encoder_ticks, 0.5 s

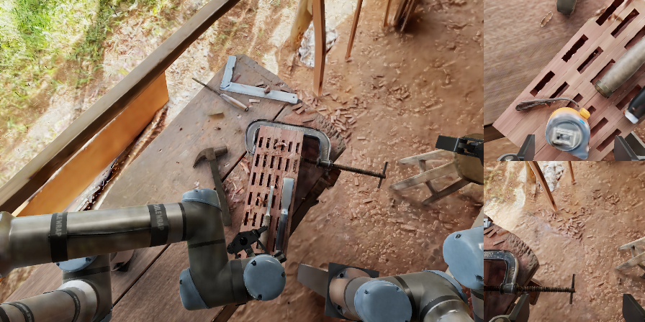R joints -73 -54 -113 -77 82 16, 376 -460 413, 45 0 -89, -1 -100 -1, 87. L joints -160 -91 -115 -63 88 -111, 29 -83 160, -2 -2 -100, 66 -75 0, 76. Camera 80 -26 1013, 28 5 -96, 18 -98 0
1222,1432,764,1172,2982,2233,87,232,1010,738,1333,3055,781,76

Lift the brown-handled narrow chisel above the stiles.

1222,1432,764,1172,2982,2233,88,265,996,753,1330,3049,798,76
